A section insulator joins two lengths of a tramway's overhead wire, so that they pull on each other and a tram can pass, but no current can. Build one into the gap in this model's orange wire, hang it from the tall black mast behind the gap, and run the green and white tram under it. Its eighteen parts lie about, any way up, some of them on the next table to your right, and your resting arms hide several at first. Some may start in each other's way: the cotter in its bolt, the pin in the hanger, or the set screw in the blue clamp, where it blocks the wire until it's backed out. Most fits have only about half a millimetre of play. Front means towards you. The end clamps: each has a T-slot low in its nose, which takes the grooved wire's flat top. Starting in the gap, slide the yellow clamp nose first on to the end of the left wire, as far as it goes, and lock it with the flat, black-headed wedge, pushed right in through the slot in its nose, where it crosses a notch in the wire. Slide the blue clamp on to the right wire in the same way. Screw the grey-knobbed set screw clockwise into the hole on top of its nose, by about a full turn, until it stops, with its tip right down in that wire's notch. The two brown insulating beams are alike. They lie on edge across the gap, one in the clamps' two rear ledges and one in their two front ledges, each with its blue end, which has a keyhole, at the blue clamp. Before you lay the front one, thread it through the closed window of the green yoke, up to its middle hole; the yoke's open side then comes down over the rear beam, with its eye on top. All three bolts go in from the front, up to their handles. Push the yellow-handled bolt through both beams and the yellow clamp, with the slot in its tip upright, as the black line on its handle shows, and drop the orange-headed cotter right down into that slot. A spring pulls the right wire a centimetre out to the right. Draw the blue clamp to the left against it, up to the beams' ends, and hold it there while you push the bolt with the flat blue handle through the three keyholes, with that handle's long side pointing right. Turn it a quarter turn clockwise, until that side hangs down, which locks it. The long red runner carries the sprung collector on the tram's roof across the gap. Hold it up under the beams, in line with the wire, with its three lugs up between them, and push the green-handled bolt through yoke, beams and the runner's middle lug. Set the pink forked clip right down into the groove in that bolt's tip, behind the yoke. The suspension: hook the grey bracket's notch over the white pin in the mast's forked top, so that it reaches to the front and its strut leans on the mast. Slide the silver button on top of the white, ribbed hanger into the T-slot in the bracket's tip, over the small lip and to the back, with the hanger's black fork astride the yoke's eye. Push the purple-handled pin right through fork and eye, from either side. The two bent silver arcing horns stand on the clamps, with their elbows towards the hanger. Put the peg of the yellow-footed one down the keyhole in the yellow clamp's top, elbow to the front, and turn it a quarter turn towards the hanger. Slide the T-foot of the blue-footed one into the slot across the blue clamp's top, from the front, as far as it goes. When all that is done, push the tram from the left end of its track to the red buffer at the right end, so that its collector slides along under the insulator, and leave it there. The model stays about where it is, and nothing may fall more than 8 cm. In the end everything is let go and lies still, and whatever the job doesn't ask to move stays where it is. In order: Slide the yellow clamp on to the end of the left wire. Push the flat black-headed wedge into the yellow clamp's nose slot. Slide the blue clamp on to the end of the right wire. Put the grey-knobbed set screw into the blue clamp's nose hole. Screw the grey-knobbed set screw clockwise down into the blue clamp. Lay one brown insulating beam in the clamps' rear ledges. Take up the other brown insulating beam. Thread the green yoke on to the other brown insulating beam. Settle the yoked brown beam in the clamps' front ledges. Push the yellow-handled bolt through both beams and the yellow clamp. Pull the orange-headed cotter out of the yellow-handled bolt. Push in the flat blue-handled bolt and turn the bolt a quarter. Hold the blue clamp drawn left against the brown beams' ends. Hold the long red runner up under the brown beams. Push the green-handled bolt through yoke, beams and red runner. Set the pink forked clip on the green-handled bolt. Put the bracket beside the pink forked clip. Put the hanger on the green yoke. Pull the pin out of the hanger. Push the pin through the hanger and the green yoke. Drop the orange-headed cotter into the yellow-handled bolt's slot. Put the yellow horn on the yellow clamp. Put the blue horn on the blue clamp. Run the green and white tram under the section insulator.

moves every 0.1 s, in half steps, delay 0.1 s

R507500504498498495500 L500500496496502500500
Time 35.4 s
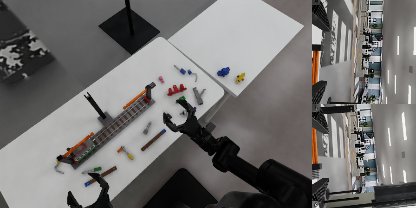C567 R505704335429482569568511573085e615696237 L414705255429489570570503571085e496698132

R514498508498498492500 L501500494493504501500
R531494515497496485500 L501500485486510501500
R540494519495494477500e572452535 L503500479479514500500e463466443
R555490525494492469500e589434546 L503496470472518501500e454452429
R558488527494490465500 L506494469470522502500
